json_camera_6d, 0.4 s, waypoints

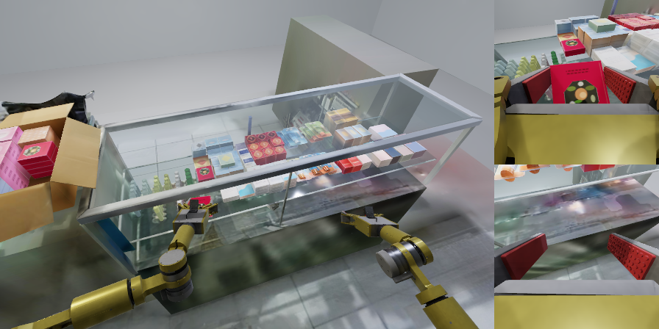R 417 193 919, -1 -5 100, 100 1 1, 83. L -174 140 895, 1 -25 97, 100 0 -1, 73. Base. Camera 798, -2 -70 -71
{"right": {"position": [0.417, 0.193, 0.919], "rotation": [0.008, -0.999, -0.052, 1.000, 0.008, 0.007], "gripper": 0.083}, "left": {"position": [-0.174, 0.140, 0.895], "rotation": [-0.002, -0.967, -0.254, 1.000, 0.000, -0.008], "gripper": 0.073}, "base": [0.000, 0.000, 0.000]}

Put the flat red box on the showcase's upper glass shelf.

{"right": {"position": [0.417, 0.193, 0.919], "rotation": [0.008, -0.999, -0.051, 1.000, 0.007, 0.007], "gripper": 0.083}, "left": {"position": [-0.178, 0.115, 0.925], "rotation": [0.004, -0.954, -0.299, 1.000, 0.010, -0.017], "gripper": 0.069}, "base": [0.000, 0.000, 0.000]}
